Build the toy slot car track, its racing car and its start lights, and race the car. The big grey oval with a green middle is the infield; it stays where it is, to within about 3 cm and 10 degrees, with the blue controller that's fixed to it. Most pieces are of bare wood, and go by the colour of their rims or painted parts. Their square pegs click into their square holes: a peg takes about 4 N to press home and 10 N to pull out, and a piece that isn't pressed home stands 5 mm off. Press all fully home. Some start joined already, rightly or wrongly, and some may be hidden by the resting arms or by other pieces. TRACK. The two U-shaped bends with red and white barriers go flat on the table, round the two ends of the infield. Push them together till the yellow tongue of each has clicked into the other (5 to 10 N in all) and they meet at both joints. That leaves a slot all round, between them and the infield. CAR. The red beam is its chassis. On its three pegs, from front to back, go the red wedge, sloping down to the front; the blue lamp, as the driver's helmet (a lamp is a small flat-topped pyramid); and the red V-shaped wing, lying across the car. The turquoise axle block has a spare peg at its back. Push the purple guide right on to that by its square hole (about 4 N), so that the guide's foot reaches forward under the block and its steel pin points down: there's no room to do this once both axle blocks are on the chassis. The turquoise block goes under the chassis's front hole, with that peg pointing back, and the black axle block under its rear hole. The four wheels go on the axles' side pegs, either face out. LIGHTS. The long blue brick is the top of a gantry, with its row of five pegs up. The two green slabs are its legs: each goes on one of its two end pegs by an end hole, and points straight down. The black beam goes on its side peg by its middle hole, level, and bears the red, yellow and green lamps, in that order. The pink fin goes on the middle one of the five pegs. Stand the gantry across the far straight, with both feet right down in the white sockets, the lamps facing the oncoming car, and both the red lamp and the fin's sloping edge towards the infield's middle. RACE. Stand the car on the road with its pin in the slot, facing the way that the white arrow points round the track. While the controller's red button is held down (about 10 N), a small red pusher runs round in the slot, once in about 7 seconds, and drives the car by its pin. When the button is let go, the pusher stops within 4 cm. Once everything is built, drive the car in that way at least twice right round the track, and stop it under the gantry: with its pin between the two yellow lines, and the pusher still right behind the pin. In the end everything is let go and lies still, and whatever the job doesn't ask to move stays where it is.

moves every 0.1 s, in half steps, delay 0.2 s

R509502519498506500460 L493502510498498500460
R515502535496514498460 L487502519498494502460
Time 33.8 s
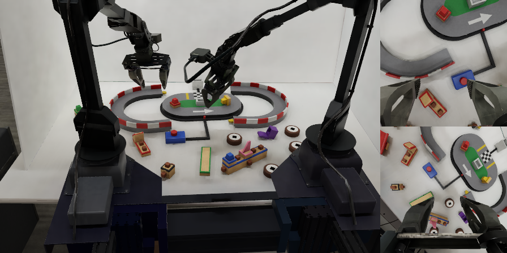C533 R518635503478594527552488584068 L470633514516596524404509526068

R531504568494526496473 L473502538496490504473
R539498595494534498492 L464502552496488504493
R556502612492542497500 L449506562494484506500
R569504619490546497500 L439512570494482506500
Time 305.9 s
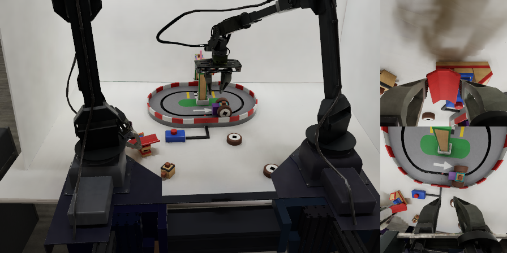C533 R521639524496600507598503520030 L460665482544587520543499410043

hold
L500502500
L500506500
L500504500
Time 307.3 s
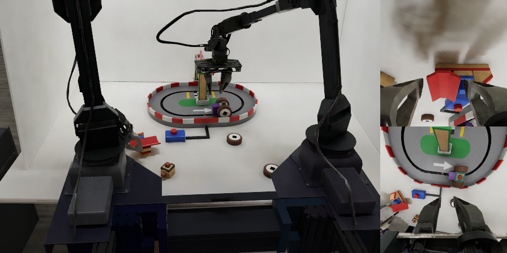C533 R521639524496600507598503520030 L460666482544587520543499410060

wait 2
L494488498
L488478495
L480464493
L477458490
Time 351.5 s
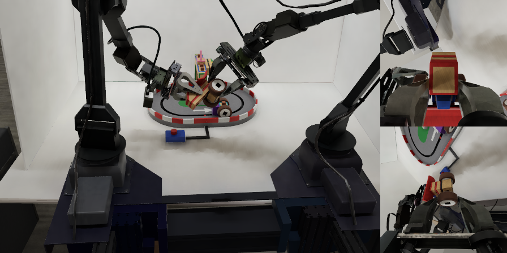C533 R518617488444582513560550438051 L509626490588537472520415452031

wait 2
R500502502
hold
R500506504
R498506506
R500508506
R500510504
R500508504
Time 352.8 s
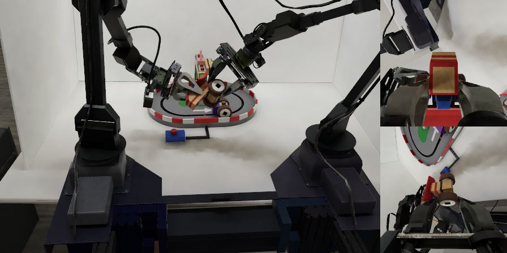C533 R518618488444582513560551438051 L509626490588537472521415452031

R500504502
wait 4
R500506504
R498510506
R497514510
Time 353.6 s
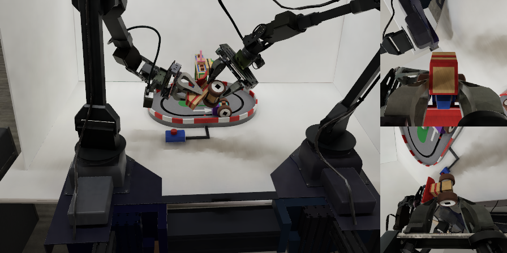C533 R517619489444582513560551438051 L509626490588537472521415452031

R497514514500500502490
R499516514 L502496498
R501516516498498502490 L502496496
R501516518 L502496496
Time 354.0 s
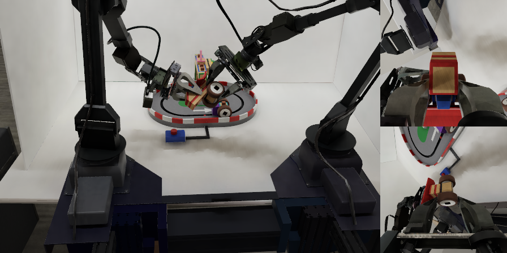C533 R517621490443581512560551439051 L509626491588538472521415452031

R501518520 L504496494
R503514516 L507494492
R503512514 L509492491502506496490
R505510514 L509490491502506496490
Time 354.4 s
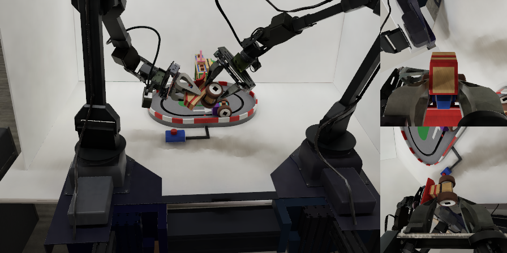C533 R516622491441580510561552440051 L508627492588539474523415453031

R505510514 L509490489500506496490
R505510512 L511490491500506496490
R505508514 L511488491502506496490
R507508515 L511488491502506496490
R507510513 L511488491502506496490
R504504506500502500490 L506494494500502498490
R500500500500500500490 L500500500500500500490
hold
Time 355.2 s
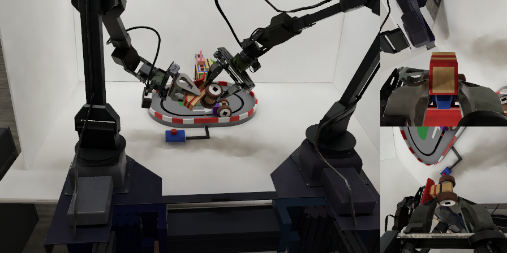C533 R516622491441580510561552440051 L508628492588539474524415453031

hold
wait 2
R502504500500500498517
R502504500500500498517
R500500502500500500515
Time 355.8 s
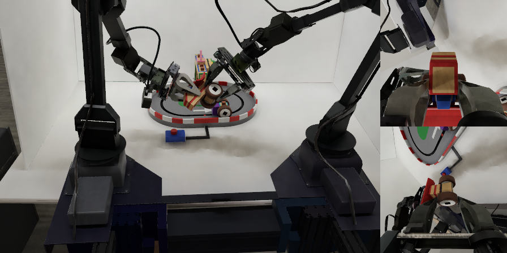C533 R516622491441580510561552440052 L508628492588539474524415453031

L498502504
R498496500 L498502504
R498496498 L498502504
L498500504
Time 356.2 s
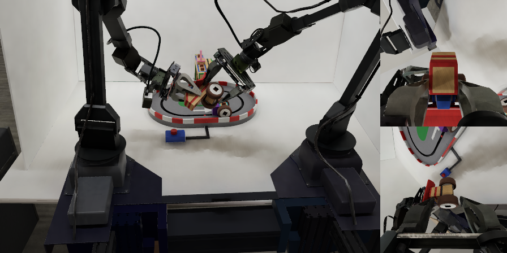C533 R516623492442581510561552440066 L508627491588538473523415453031

R510482499
R522470496
R534452496
R540444495
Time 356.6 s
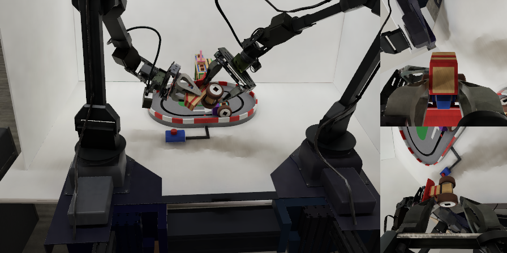C533 R517621491442581509561551440066 L508627491588539473523415453031

R535452519
R529462546502500498500
R534490587500496494500
R540512613499492490500
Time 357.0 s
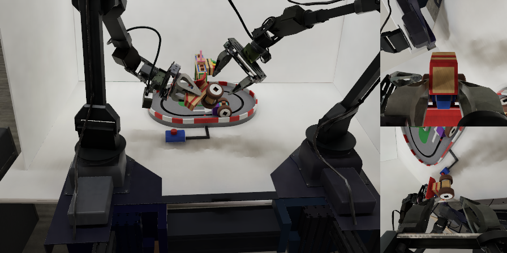C533 R523614492442581509561551439066 L508627491588539473523415453031

R556538618495490488500 L502502500510510499490
R564554611493488487500 L504504500520518499490
R578566590489484489500 L508508505538536497490
R589576571484482493500 L510512505548550498490
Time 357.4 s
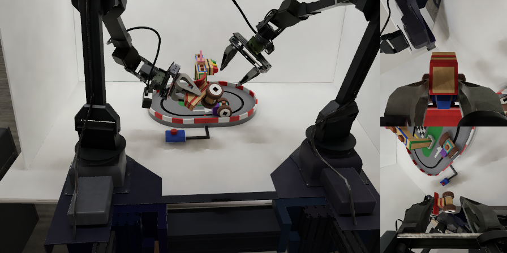C533 R533620512448585503568544442066 L508627492587540472521417448031

R598580533482480501500 L513516509557562494490
R602580503479480509500 L511520511563568495490
R587562464483484513500 L509522515563570491490
R571548437487488517500 L509522517563572491490
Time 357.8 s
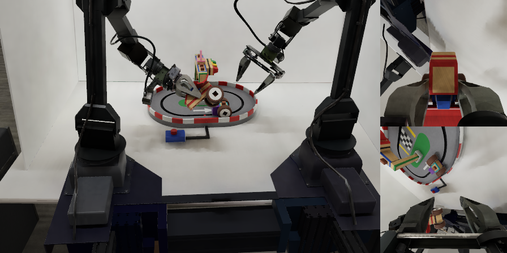C533 R548633519450586489576537446066 L509629493579548462501437423031

R544530423491494513500 L509524519559574490490
R526518422493496510500 L508524523559576490490
R511502439498498506500 L508524527557578488490
R503496454 L510522531555578486490
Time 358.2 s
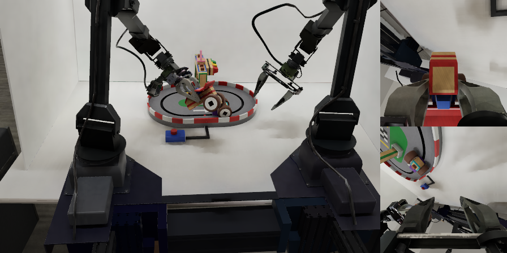C533 R561643508444580478576539448066 L510633495561562451457475413031

R500494474 L510522533553580488490
R501494488 L509522537551580488490
R498494496 L511520541549584488490
R500494498 L513520543549586488490
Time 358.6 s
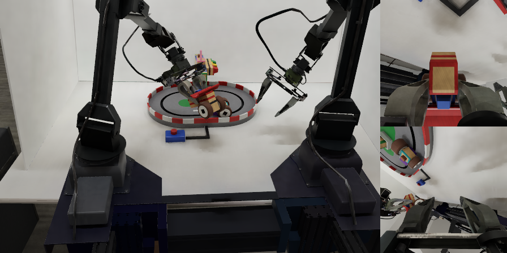C533 R561643502443579477576539448066 L510637499546573449424502435031

R498494498 L513518547545586487490
R498494496 L514516551545586489490
R498496498 L516514553541588491490
L520510556541590491490
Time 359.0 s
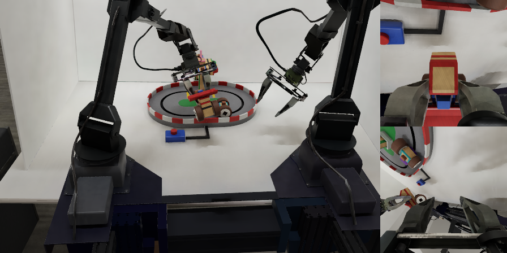C533 R561642502443579478576540449066 L510642507524585453403522490031

L524508556539592493490
L526506560536592495490
L530502562534592496490
L531500564534592498490
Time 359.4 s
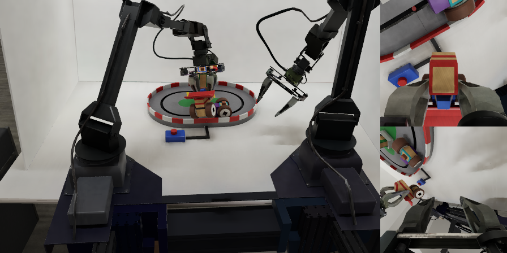C533 R561642502443579478576540449066 L511644515508592463412524540031

L535496567532592502490
L537494565530590504490
L538492557526582506490
L534492553523572508490
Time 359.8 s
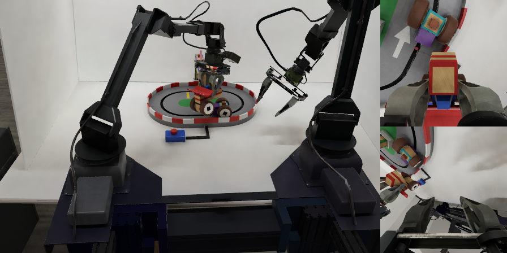C533 R561642502443579478576540449066 L514646526493597479447514584031

L529500546520556507490
L525508538516542505490
L518516527510524501490
L514518521508514499490
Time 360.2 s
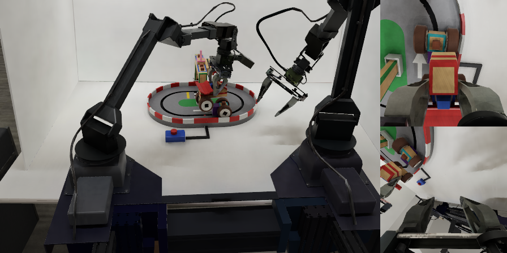C533 R561642502443579478576540449066 L518649534482598494486503599031

L511506515506508498490
L511496513506506498490
L509486513506506498490
L509486511506506498490
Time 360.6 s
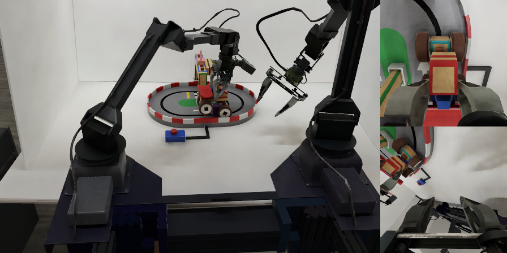C533 R561642502443579478576540449066 L519653536482598495489503599031

L509484509506506498490
L511486509506506498490
L510486507504504498490
L508488505
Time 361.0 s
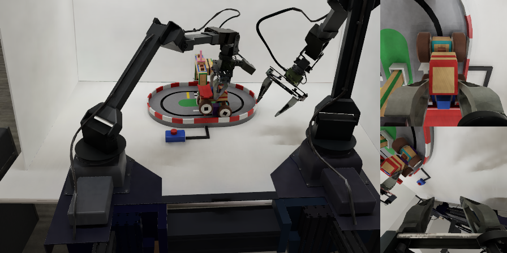C533 R561642502443579478576540449066 L519653537482598496490502599031

L506494500
L502496502
L500496502
hold
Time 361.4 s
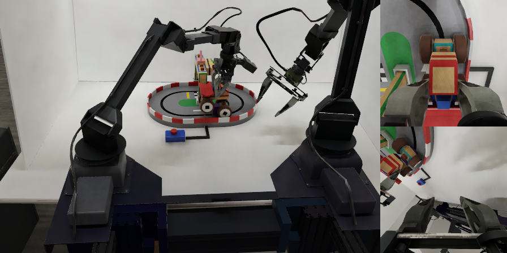C533 R561642502443579478576540449066 L520652537482598498491500600031

hold
L502506500502502502490
L506514498502502506490
L506522496502502506490
L504528496
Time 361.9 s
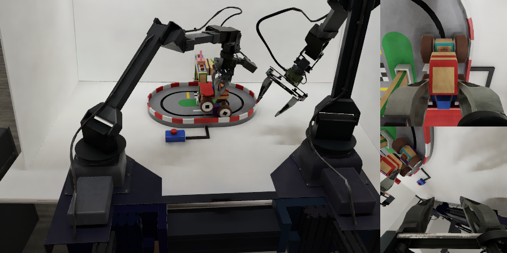C533 R561642502443579478576540449066 L520651538482598499492499600031

L502524498
L498518500
L498514498
L496512500
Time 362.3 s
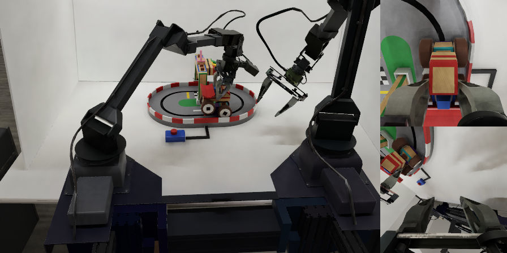C533 R561642502443579478576540449066 L521654538480598500493498600031

L494514498
L496514496
L496510498
L498506498
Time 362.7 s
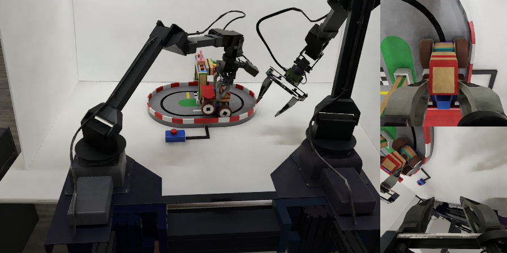C533 R561642502443579478576540449066 L521654538480598500493498600031

hold
L498504500
hold
hold
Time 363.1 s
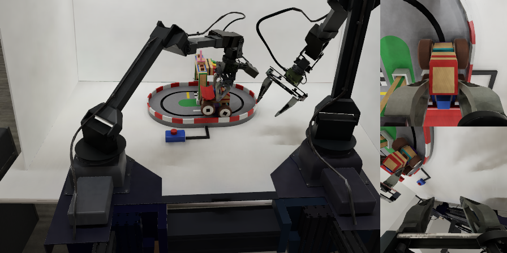C533 R561642502443579478576540449066 L521655537480598500493499600031

hold
L498502502
L496504502
L496508500
L496508502
L496506504
L498508502
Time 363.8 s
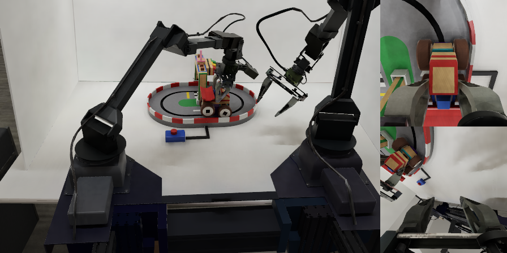C533 R561642502443579478576540449066 L521656537480598500493499600031

L496508504
L498508502
L496508502
L496512502
L496510502
L496510500
L496510500
L496510500
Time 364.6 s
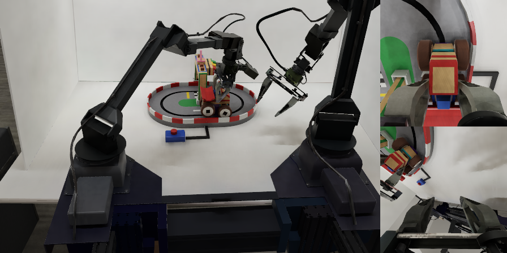C533 R561642502443579478576540449066 L521656537480598500493498600031

L496510500
L496508502
L496512500
L496512500
L498500500
L498492500
L498488502
L498488504500498500490
L500490506500496500490
L498494506
L498500506
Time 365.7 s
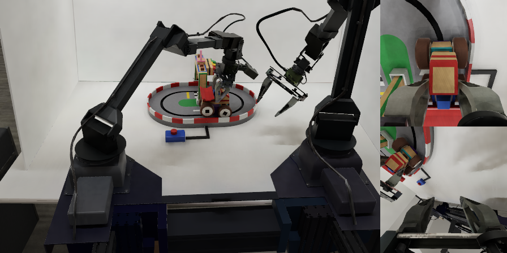C533 R561642502443579478576540449066 L520656537479598499492500600031

L499500508
L499500508
L499498508
L500498506
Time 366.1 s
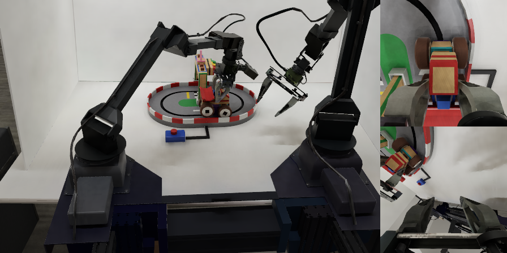C533 R561642502443579478576540449066 L520656537478598498492500600031

L498498506
L500498506
L500496506
L498498504
L502496500
hold
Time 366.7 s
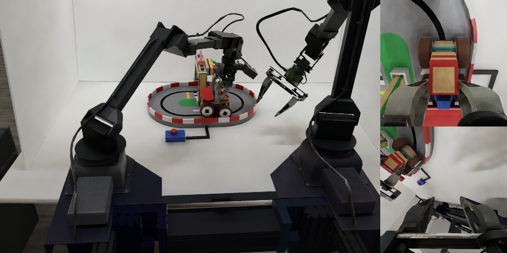C533 R561642502443579478576540449066 L520656537479598499491499600031

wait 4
L504500498
L506502496
L506502494
L506504496
L506506494
L509506493
L510506495
L512508497
L510506497
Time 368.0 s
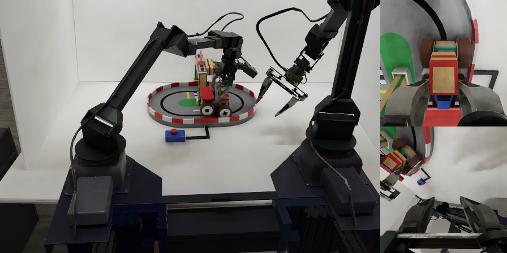C533 R561642502443579478576540449066 L520656538479598499490499600031

L508506495
L503504488
L499506484
L501502484
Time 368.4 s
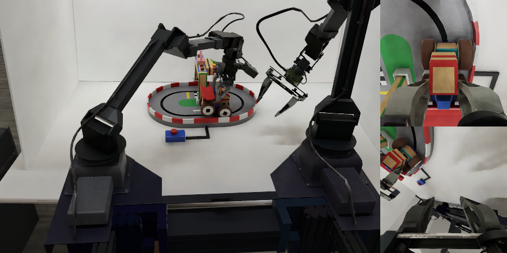C533 R561642502443579478576540449066 L521656538479598499490499600031

L501504486
L503504490
L502508494
L505508492
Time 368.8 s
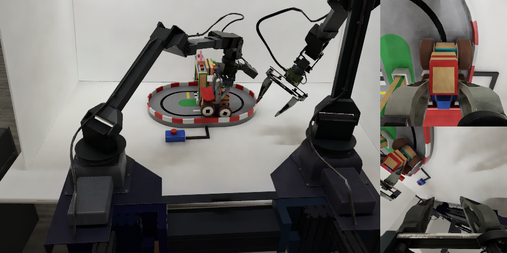C533 R561642502443579478576540449066 L520656538479598500490498600031

L504506496
L504508496
L502508498
L502506500
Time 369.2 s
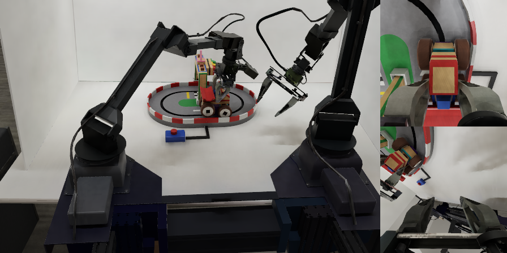C533 R561642502443579478576540449066 L521656537479598499490499600031

L502506498
L502506500
L502506498
L502506500
L500506498
L502504498
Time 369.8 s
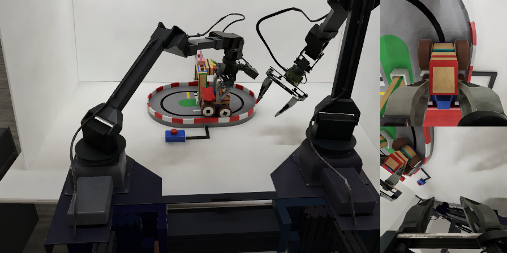C533 R561642502443579478576540449066 L521656537479598499491499600031

L500506498
L500498498
L500490498
L496488498
L496486502
L496488504
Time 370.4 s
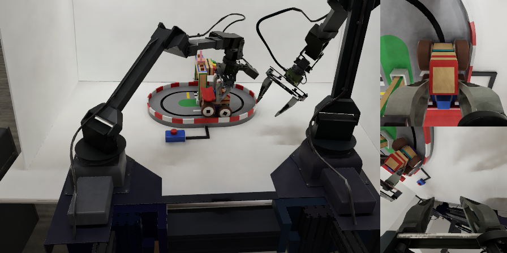C533 R561642502443579478576540449066 L521656537479598499491499600031

L494492504498500500490
L494494504
L494498506
L496496506
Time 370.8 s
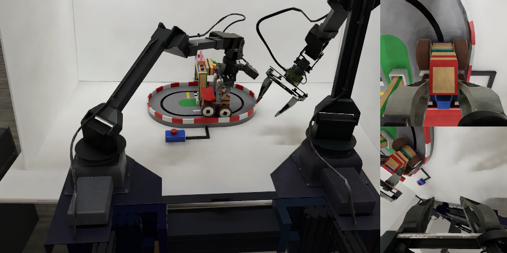C533 R561642502443579478576540449066 L521656537478598498491500600031

L496496506
L494498506
L496496504
L496496506
L496496506
L496498504
L496496504
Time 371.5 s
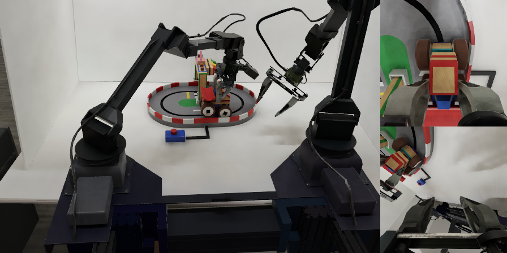C533 R561642502443579478576540449066 L521656537478598498491500600031

L496496504
L496498504
L498498502
hold
L498496502
L498498502
hold
hold
L498496502
hold
L498498502
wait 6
L504498498
L506498496
L506498496
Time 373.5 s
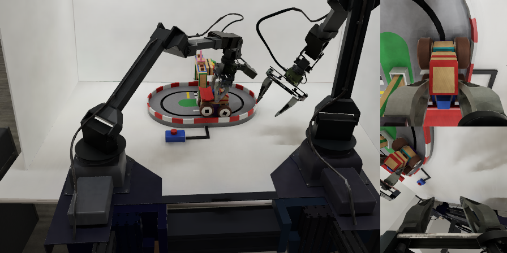C533 R561642502443579478576540449066 L520656537478598497490501600031

L504496498
L502496500
L500496502
L500496500
L500496502
L498498504
L496496502
L494496500
L494496500
L496494504
L499496508
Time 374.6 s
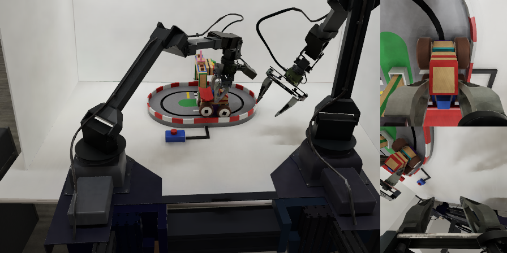C533 R561642502443579478576540449066 L519656537478598497491501600031

L503496514
L503498512
L500510506
L496518500
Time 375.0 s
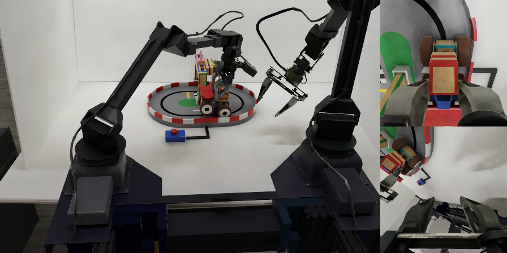C533 R561642502443579478576540449066 L520654538479598498491500600031

L494522498
L494522496
L494518498
L496512500
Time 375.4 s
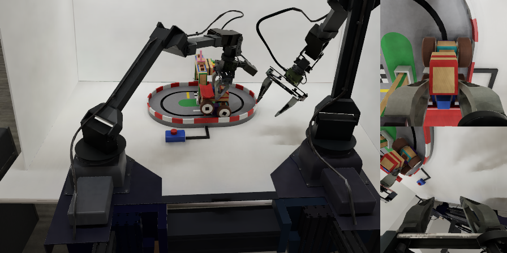C533 R561642502443579478576540449066 L520655538479598498491500600031

L496510500
L496510498
L496510500
L496510500
L498508500
L498508500
